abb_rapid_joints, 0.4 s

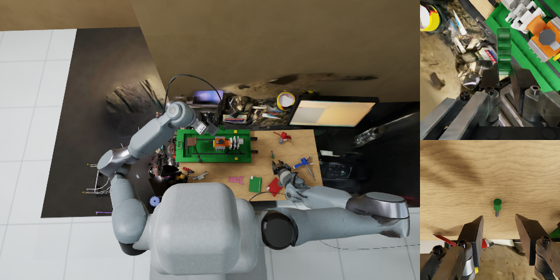R joints -144 -3 42 115 -98 -17 -26, 305 -395 201, 63 4 -78, -7 100 0, 35. L joints 12 -62 21 -106 22 13 81, 452 -66 428, 16 -52 -84, -64 60 -49, 12. Camera 60 -28 1460, 29 0 -96, -3 -100 -1
T_ROB_R: MoveAbsJ [-143.8,-3.2,41.9,115.1,-98.0,-16.7,-25.7], vmax, fine, tool0;
T_ROB_R: g_MoveTo 34.7;
T_ROB_L: MoveAbsJ [11.8,-62.0,21.0,-105.9,22.3,12.7,81.2], vmax, fine, tool0;
T_ROB_L: g_MoveTo 12.0;

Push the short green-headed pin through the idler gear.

T_ROB_R: g_MoveTo 34.6;
T_ROB_L: MoveAbsJ [-2.0,-78.9,45.9,-89.6,33.8,-1.8,79.4], vmax, fine, tool0;
T_ROB_L: g_MoveTo 0.0;
